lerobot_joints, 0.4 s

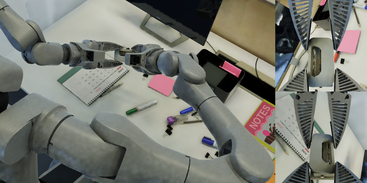R joints -25 -74 -63 -130 0 -11 36, 506 -23 194, 39 64 -66, 66 30 69, 48. L joints -32 52 140 -145 -60 34 51, 495 39 177, 74 -38 -55, -66 -30 -68, 51. Camera -159 -395 1074, 50 27 -82, 48 -88 1
{"right_j1.pos": -24.6, "right_j2.pos": -73.6, "right_j3.pos": -62.9, "right_j4.pos": -130.1, "right_j5.pos": -0.4, "right_j6.pos": -10.5, "right_j7.pos": 35.6, "right_grip.pos": 40, "left_j1.pos": -32.1, "left_j2.pos": 52.4, "left_j3.pos": 139.6, "left_j4.pos": -144.7, "left_j5.pos": -60.1, "left_j6.pos": 33.5, "left_j7.pos": 51.5, "left_grip.pos": 42}

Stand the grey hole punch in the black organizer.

{"right_j1.pos": -24.6, "right_j2.pos": -73.6, "right_j3.pos": -62.9, "right_j4.pos": -130.1, "right_j5.pos": -0.4, "right_j6.pos": -10.5, "right_j7.pos": 35.6, "right_grip.pos": 27, "left_j1.pos": -32.2, "left_j2.pos": 52.5, "left_j3.pos": 139.6, "left_j4.pos": -144.8, "left_j5.pos": -60.2, "left_j6.pos": 33.6, "left_j7.pos": 51.5, "left_grip.pos": 76}
